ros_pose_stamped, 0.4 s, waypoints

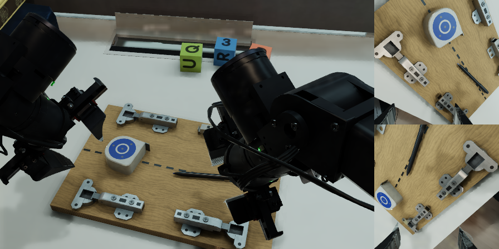R 287 -77 169, 35 27 -90, -80 -42 -43, 50. L 311 127 176, 38 -20 -90, 64 -65 41, 50. Camera -29 -67 613, 68 9 -73, 13 -99 0
right_pose: {position: {x: 0.2875, y: -0.0773, z: 0.1693}, orientation: {x: -0.839, y: 0.496, z: -0.083, w: 0.210}}
right_gripper: {position: 0.0498}
left_pose: {position: {x: 0.3112, y: 0.1272, z: 0.1761}, orientation: {x: 0.896, y: 0.385, z: 0.139, w: 0.170}}
left_gripper: {position: 0.0495}

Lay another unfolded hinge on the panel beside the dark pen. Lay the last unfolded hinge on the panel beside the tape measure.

right_pose: {position: {x: 0.2844, y: -0.0943, z: 0.2207}, orientation: {x: -0.897, y: 0.302, z: -0.234, w: 0.220}}
right_gripper: {position: 0.0496}
left_pose: {position: {x: 0.3145, y: 0.1426, z: 0.2213}, orientation: {x: 0.922, y: 0.213, z: 0.267, w: 0.184}}
left_gripper: {position: 0.0503}
